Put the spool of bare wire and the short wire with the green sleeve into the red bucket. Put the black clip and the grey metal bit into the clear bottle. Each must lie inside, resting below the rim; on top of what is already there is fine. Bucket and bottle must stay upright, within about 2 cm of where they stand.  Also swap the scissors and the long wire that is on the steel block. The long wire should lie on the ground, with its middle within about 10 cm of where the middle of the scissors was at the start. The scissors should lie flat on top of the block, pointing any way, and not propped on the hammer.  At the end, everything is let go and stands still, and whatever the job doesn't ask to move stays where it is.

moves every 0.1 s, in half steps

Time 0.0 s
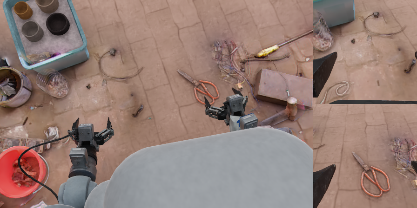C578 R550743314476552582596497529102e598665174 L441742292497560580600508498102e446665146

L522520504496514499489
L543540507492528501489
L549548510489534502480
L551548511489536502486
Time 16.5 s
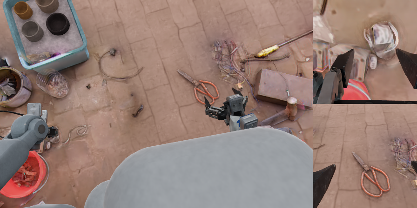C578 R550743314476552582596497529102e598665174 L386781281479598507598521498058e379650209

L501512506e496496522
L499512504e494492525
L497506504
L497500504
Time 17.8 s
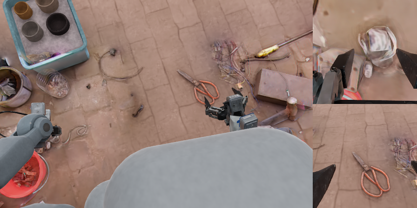C578 R550743314476552582596497529102e598665174 L386788282479598507598521502058e380653214

L501524496498492500500e502504523
L501514494e496494524
L498508502
L498512500
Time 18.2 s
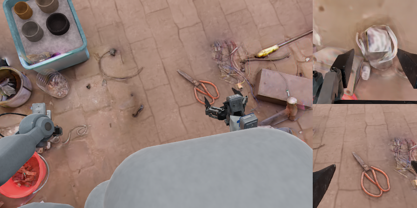C578 R550743314476552582596497529102e598665174 L387790281479598506598521505058e380654217

L498516500500498502500
L502516500
L502514498e499498518
L500508498500500500460e495490519
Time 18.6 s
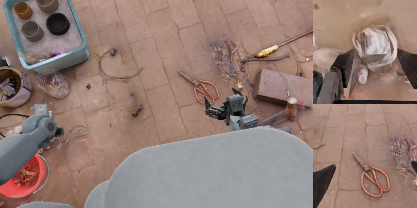C578 R550743314476552582596497529102e598665174 L387793281479598505598521506054e380655219

L496502499500500500460
L494500501500500500460
L496500497500500500469
L498500498500500500470
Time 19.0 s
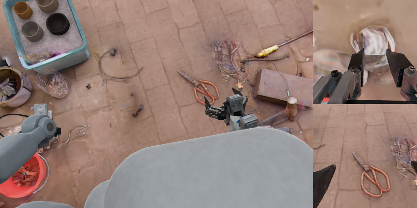C578 R550743314476552582596497529102e598665174 L387793281479598506598521506030e380654220

L498500498500500502470
L498502500500500500470
L502502500
hold
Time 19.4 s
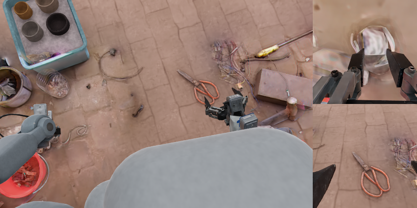C578 R550743314476552582596497529102e598665174 L386793281479598506598521506030e380654220

hold
L498458498500492500490
L495414495502482498490
L493392495507472495490
L499396494509466493490
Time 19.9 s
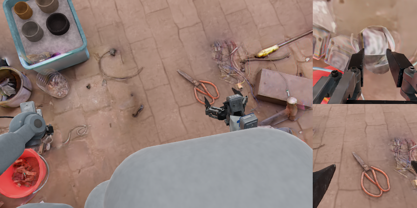C578 R550743314476552582596497529102e598665174 L384778278480598504596519522030e376643214

L502404488507464493490
L500408490507466495490
L491416478509466495490
L485424467509464495490
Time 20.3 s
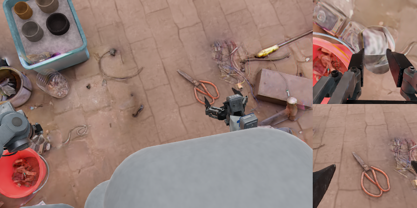C578 R550743314476552582596497529102e598665174 L382760273482598504587514548030e372629207

L478450452507466497490
L476470447507470497490
L474488437507470497490
L469496432506470499490
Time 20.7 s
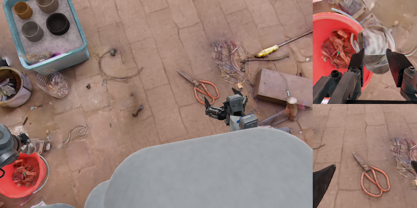C578 R550743314476552582596497529102e598665174 L377755263483598506573509568030e372615202

L471502430504470499490
L471502432504472499490
L470514436504472499490
L470524436504472501490
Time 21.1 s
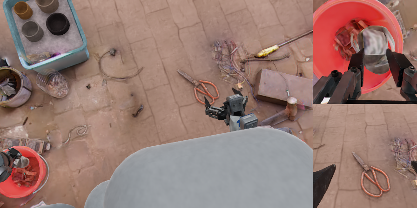C578 R550743314476552582596497529102e598665174 L372757250482598507557505582030e372607200

L478544452504474501490
L483558467504476501490
L494564485504480501490
L495556491502486500490
